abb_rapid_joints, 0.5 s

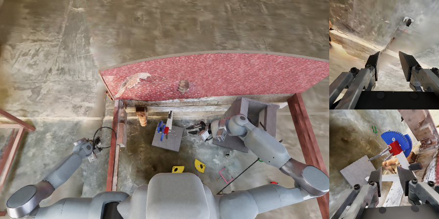R joints 36 14 -79 114 16 25 -42, 395 -117 466, 13 75 -65, 59 47 66, 28. L joints 78 1 -8 -104 58 -13 28, 412 488 245, 46 7 -89, -41 90 -14, 33. Camera 53 30 1549, 40 -1 -91, -1 -100 0
T_ROB_R: MoveAbsJ [35.9,13.7,-79.2,114.0,16.2,24.9,-42.0], vmax, fine, tool0;
T_ROB_R: g_MoveTo 28.2;
T_ROB_L: MoveAbsJ [78.3,1.3,-7.8,-104.4,58.0,-12.9,28.1], vmax, fine, tool0;
T_ROB_L: g_MoveTo 33.0;

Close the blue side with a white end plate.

T_ROB_R: g_MoveTo 29.3;
T_ROB_L: MoveAbsJ [80.6,-7.2,-4.8,-96.9,76.4,-8.3,19.3], vmax, fine, tool0;
T_ROB_L: g_MoveTo 31.5;
